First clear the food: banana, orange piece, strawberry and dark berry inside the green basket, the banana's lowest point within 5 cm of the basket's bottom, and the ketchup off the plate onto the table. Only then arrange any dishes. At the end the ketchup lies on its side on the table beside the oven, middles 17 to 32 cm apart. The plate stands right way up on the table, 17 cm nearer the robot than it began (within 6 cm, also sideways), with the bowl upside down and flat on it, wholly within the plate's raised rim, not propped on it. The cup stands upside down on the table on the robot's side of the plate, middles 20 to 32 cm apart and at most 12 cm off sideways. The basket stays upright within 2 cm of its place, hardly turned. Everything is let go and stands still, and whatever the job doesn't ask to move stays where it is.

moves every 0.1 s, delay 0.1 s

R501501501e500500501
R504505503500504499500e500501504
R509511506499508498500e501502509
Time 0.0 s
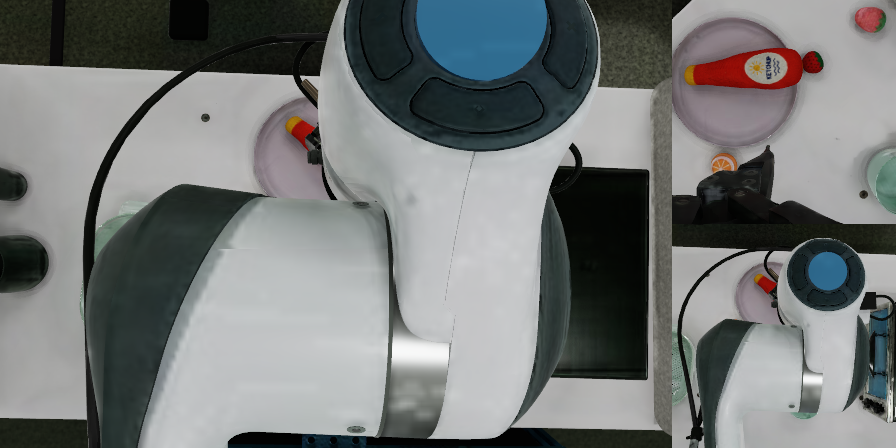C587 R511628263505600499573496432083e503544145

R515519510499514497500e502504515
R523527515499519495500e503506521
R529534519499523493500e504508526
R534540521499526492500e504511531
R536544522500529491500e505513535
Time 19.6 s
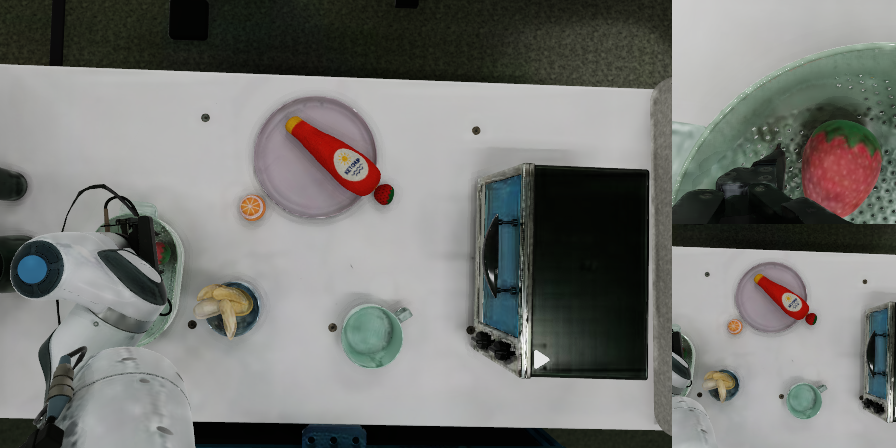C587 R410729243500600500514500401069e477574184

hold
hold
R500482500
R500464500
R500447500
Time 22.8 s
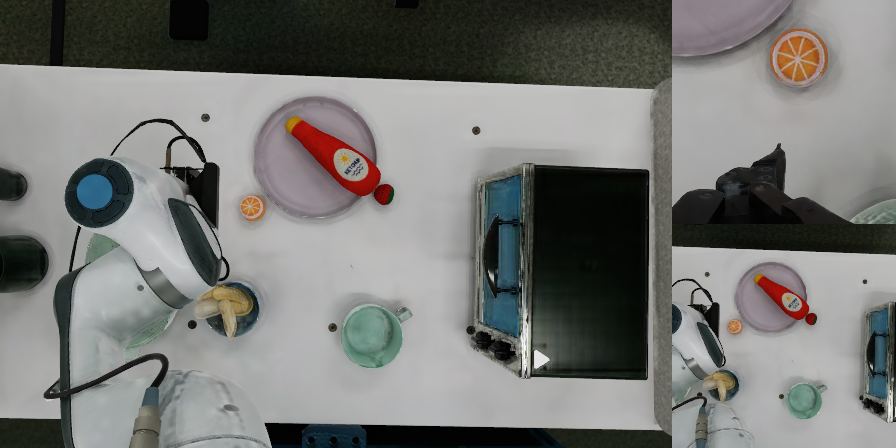C587 R452705266500600498496498400069e495561177

R600506531501514500500e525502505
R647505531502519500500e537503504
R605504520502514500500e526502502
R637503515503516500500e534502501
R642503506503517500500e535503499
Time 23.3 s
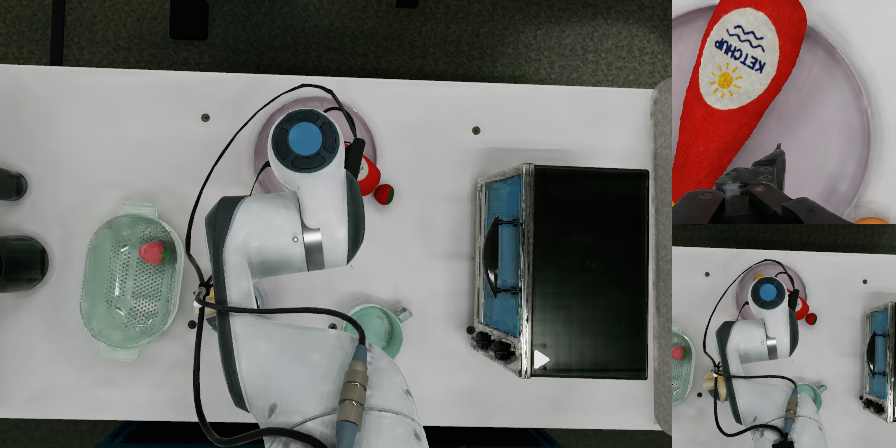C587 R501707275500600497476497403069e507562178

R606502504503513499500e525502499
R581502501503510499500e519502499
R536501503503505499500e508502500
R510501506503502499500
R500500507503501499500
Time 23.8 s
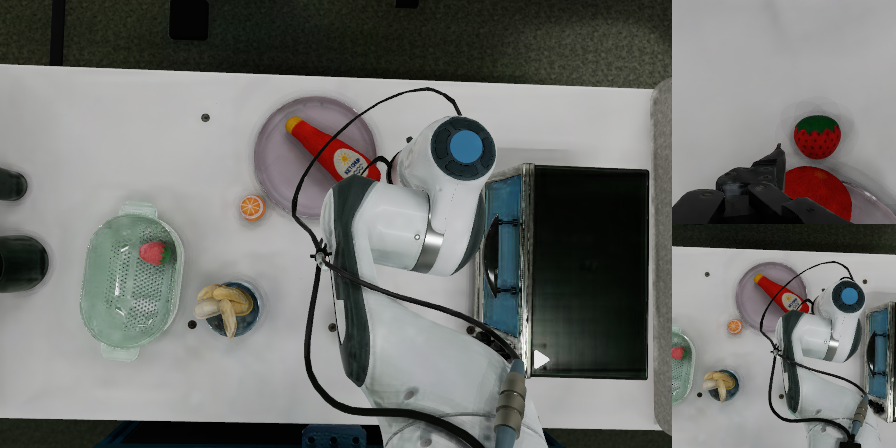C587 R532707274499600497464497407069e516563178

R499500507503501499500
R500500507503501499500
R502500506503501499500
R502501504
R502501501
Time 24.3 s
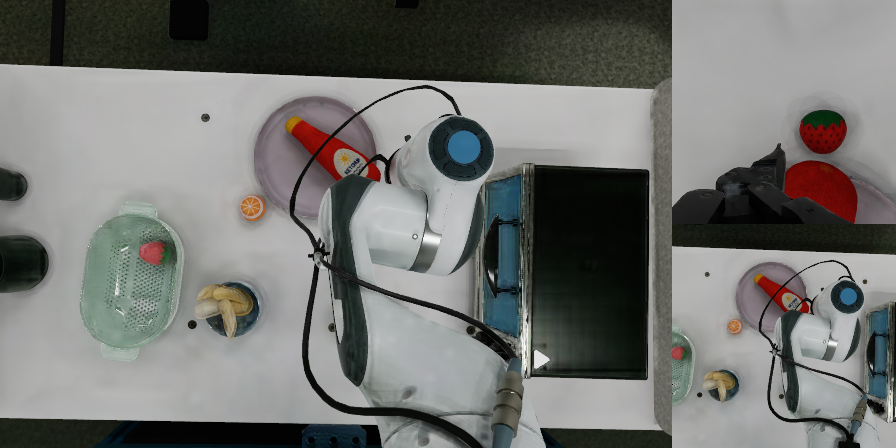C587 R531707276499600500464499407069e516563178

R502501499
R502501498
R501500498
R500500498
R500499498
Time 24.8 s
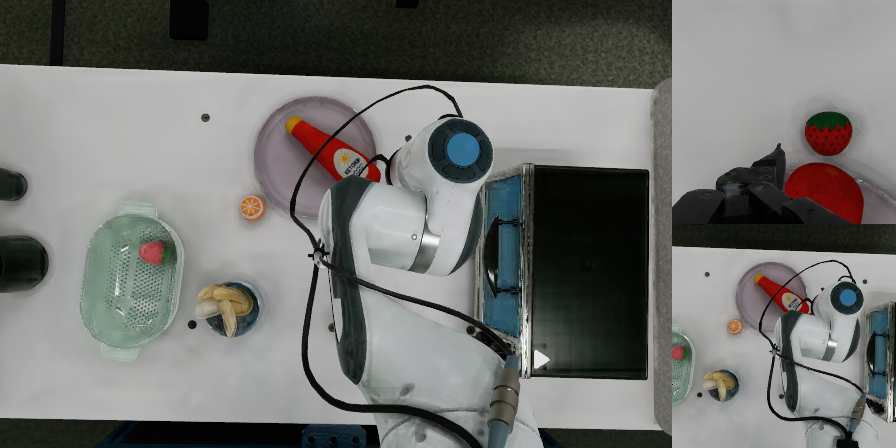C587 R532707276500600500464500407069e515563178

R499499499
R500498499
R500498499
R500498499
R499513499
R499528499
R499531499
R499540500
R500541502
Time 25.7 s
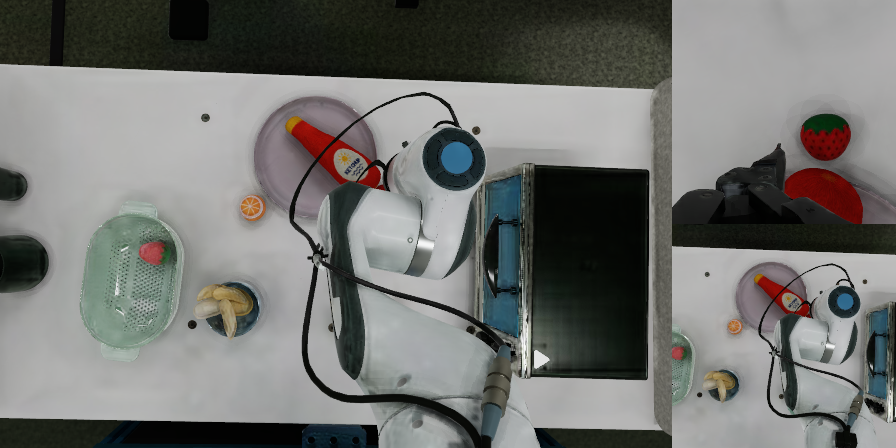C587 R531714274500600500463500407069e516565180

R500539503
R501528504
R501523505
R501519507
R502517508
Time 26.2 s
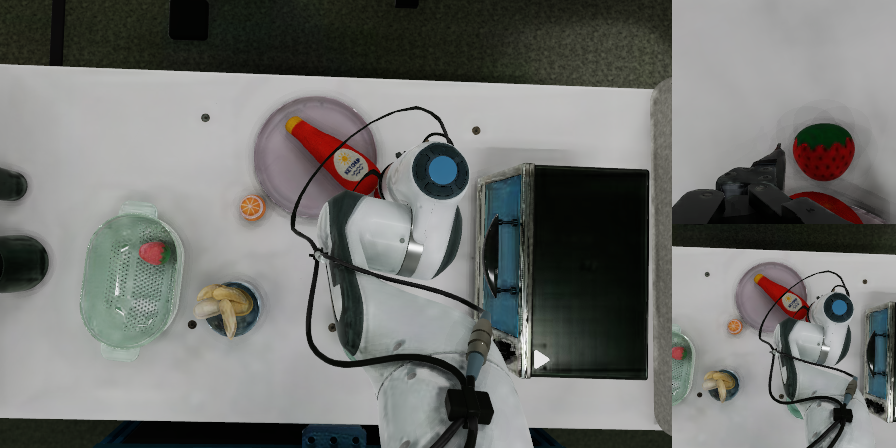C587 R531725273499600500463500407069e517570185

R502517508
R502516508
R502516508
R502515507
R501515507
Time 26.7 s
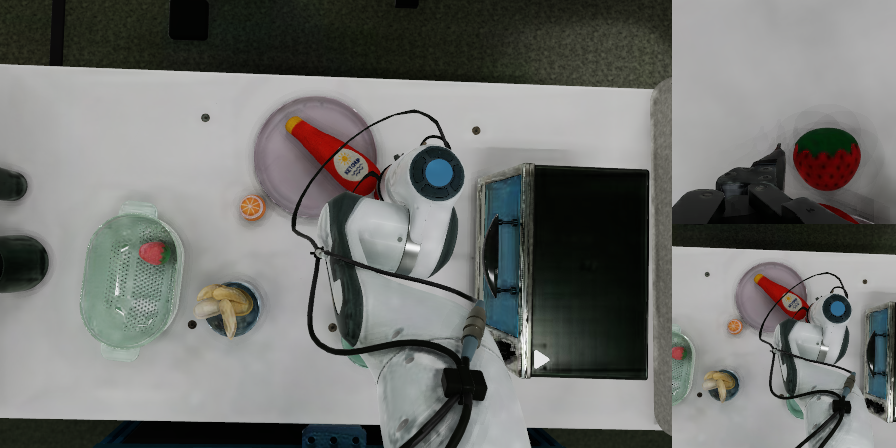C587 R531729273499600500463500407069e517572187

R501513507
R501510507
R502507508
R502505508
R502505507
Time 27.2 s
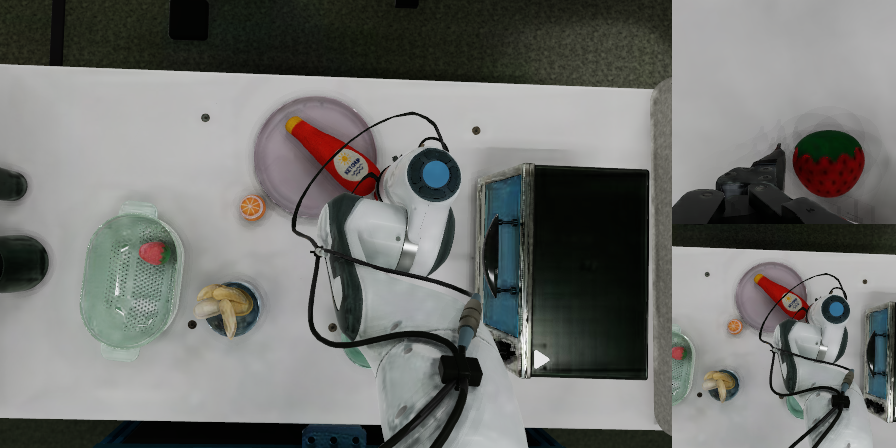C587 R531731274499600500463500407069e517574188

R502505506
R501504503
R501503501
hold
R501499498
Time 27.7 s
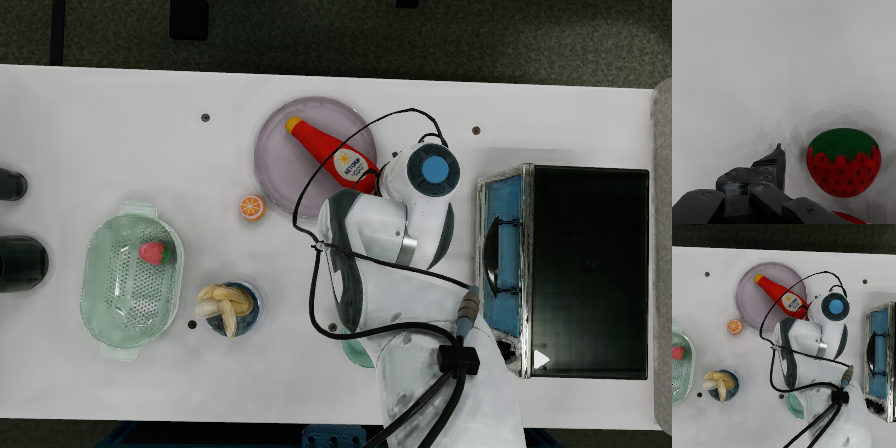C587 R531733276499600501463500407069e518576189

R501498498
R501498497
R501498497
R500498497
R500498497
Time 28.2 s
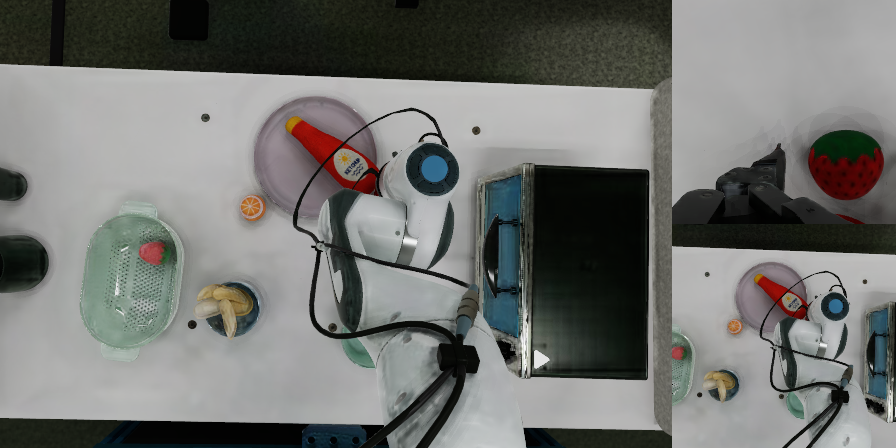C587 R531733275500600500463500407069e518576189

R499498498
R500498498
R500498499
R500497499
R500497499
R500497499500500500460
R500498499500500500460
R500499499500500500460
R500500499500500500460
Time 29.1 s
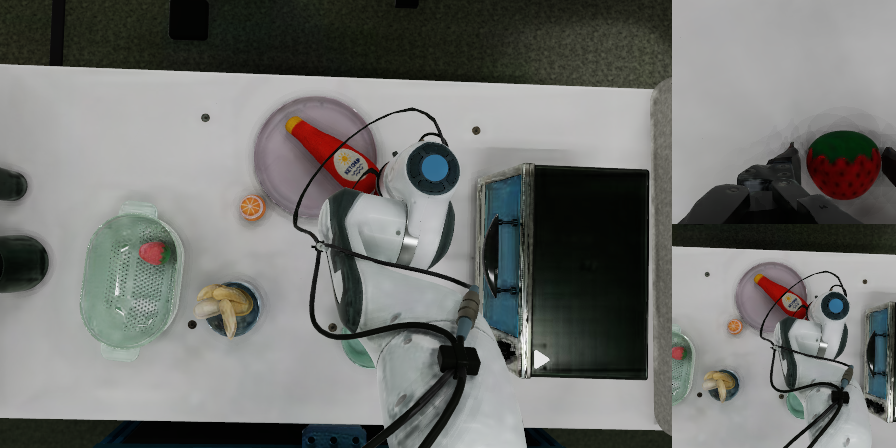C587 R531732275500600500463500407038e518576189

R500500499500500500462
R500500499500500500463
R499500499500500500463
R499500499500500500463
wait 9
R500476500
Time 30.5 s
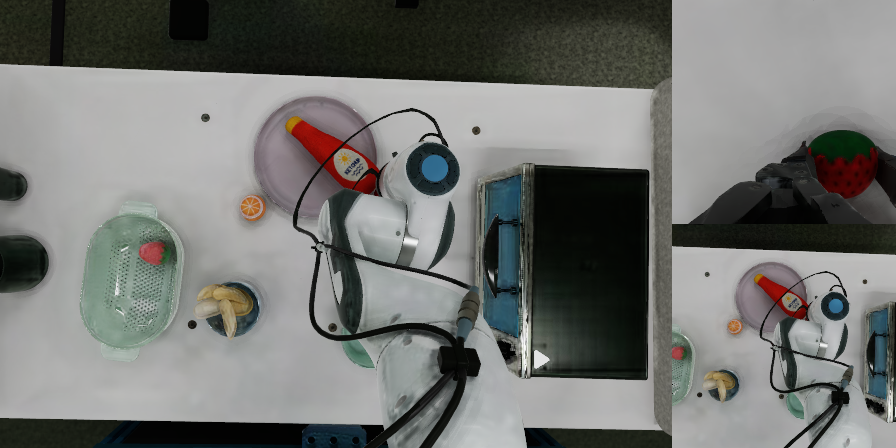C587 R531732275500600500463500407036e517574188

R500453500
R499431499
R499418498
R488417493500499500490
R478422489500497501490
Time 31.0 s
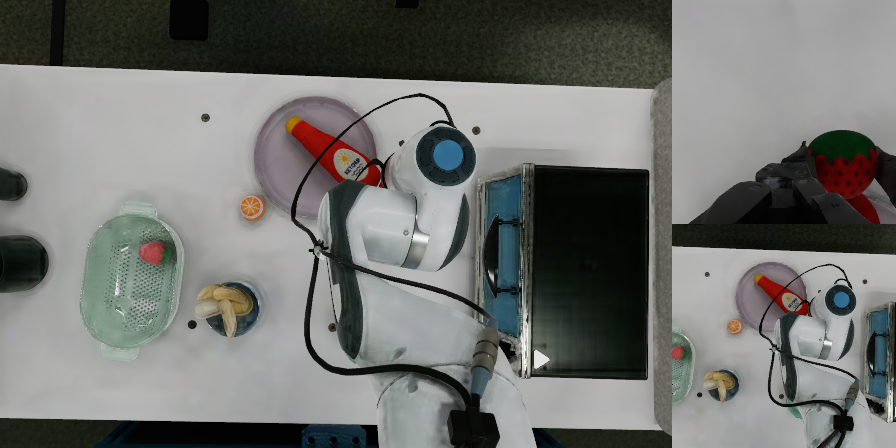C587 R532711276501600500464500407036e515565180

R466445485500495501490
R458465484500494501490
R454481484500494501490
R465493488499495501490
R466496489499495501490
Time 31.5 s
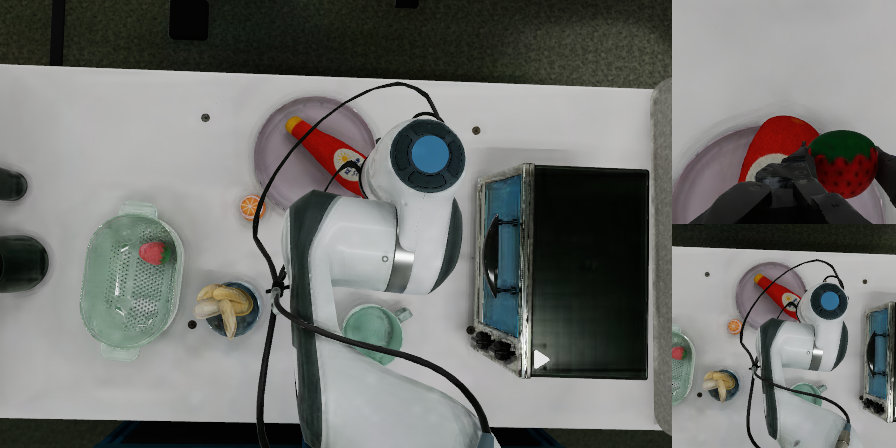C587 R517694271500600500470500405036e510555169

R465496490500494501490
R460495490500493500490
R467495492501494500490
R464494492501494500490
R463493492501494500490
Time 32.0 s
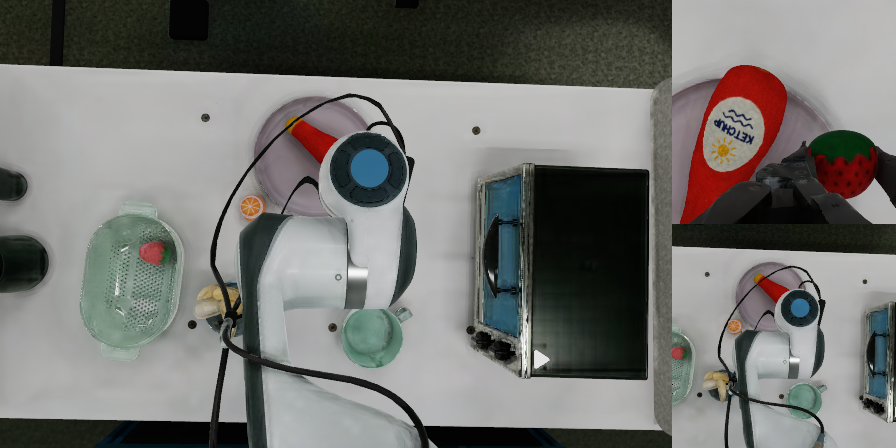C587 R504693266500600499477499403036e506552165

R459493491502493500490
R467494494502495500490
R465493494502494501490
R464493494502494501490
R459493494502493501490
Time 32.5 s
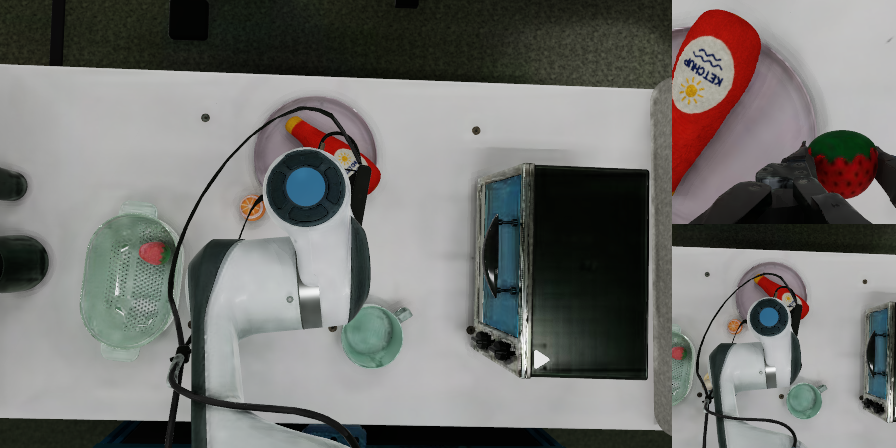C587 R491692261501600498485498401036e502550162

R466494496502494501490
R463494495502494501490
R461493495502494500490
R457493493502493500490
R465493496502495501490
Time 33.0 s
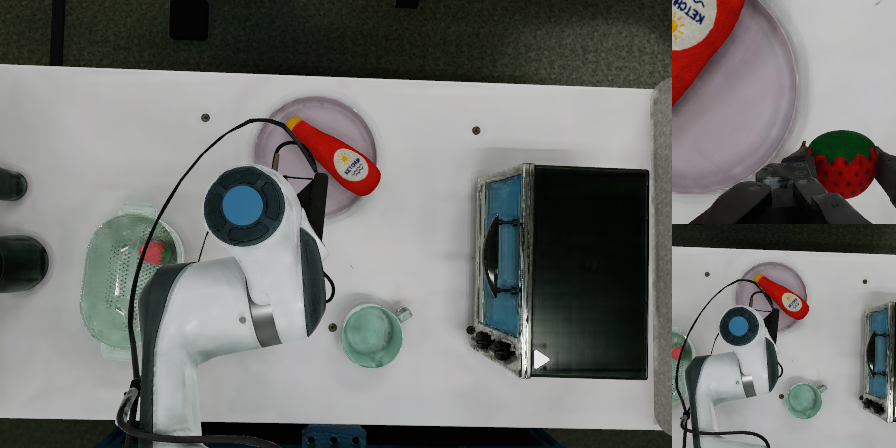C587 R477690257501600498493498400036e499549159

R463493495502494501490
R463492494502494501490
R457492493501493501490
R464493495501495501490
R463493494501494501490
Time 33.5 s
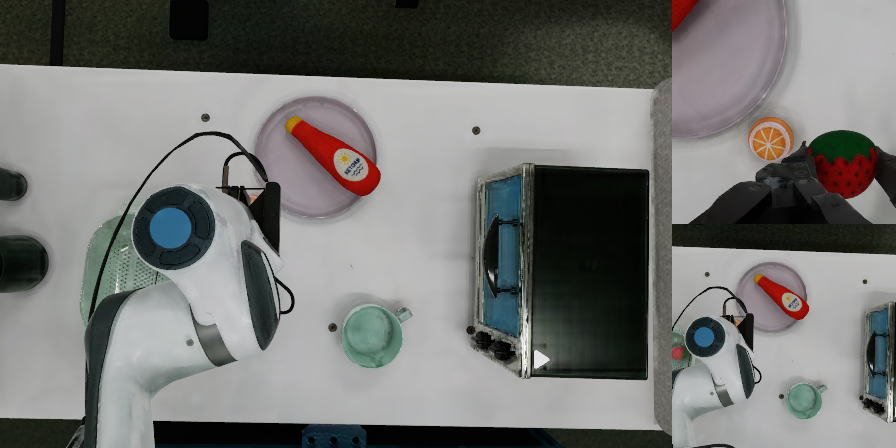C587 R462689253500600499501499400036e496548157

R462493493501494500490
R458492492501493500490
R465492494501494500490
R462491494500494501490
R461491494500494501490
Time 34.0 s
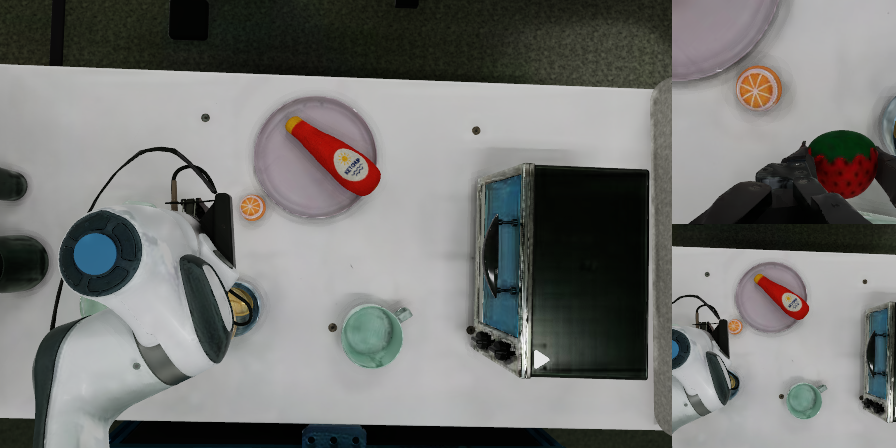C587 R449688248501600500509500400036e493548155

R456490494500493501490
R463491497500495501490
R460491497500494501490
R458491497500494501490
R452491496500493501490
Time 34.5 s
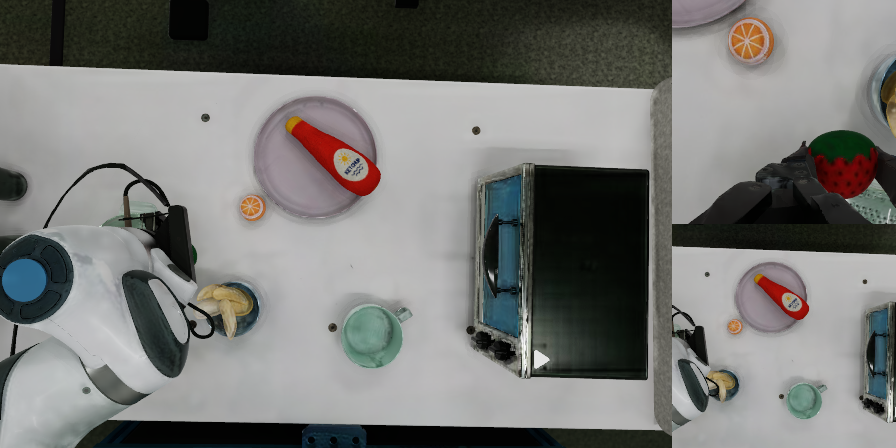C587 R436686243501600500516500401036e491548154

R459493499500494501490
R456494499500494501490
R454496499499494501490
R449496497499493501490
R455499500498495502490
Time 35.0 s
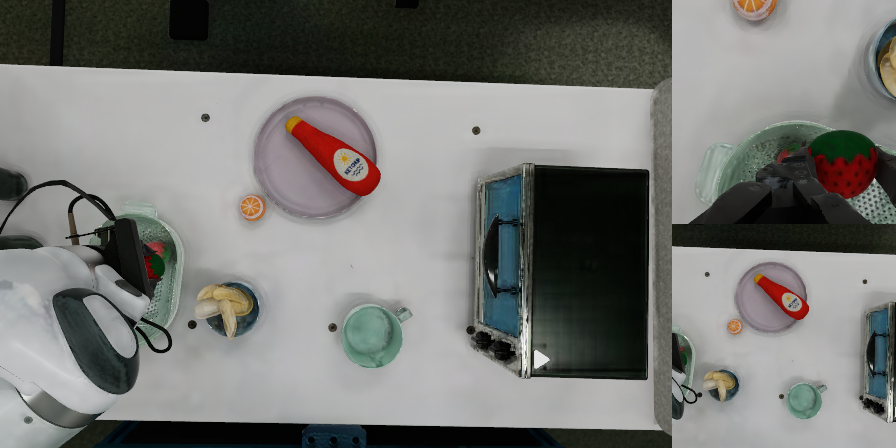C587 R423682238502600502524501403036e488548154

R453503500498494502490
R451507500498494502490
R446509498498493502490
R454508500498495502490
R459520501498496502490
